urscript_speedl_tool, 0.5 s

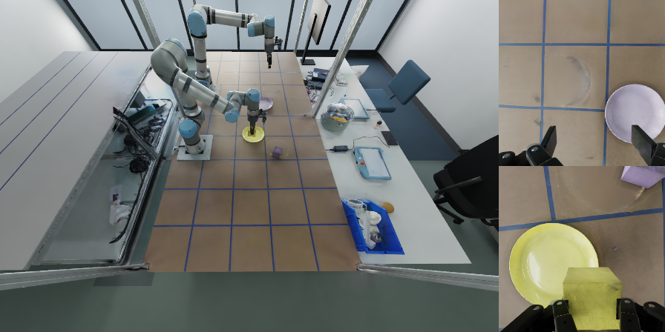R 27 881 832, 0 100 0, -9 0 -100, 48. L 170 712 1421, 10 99 10, 4 10 -99, 87. Camera 1009, 0 86 51, 100 0 0

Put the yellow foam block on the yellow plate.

speedl(in_tool([0.003, -0.046, 0.120, 0.00, 0.00, 0.01]), a=5) # right
rq_move(230) # right
speedl(in_tool([0.000, 0.000, 0.000, 0.00, 0.00, 0.00]), a=5) # left
rq_move(1) # left
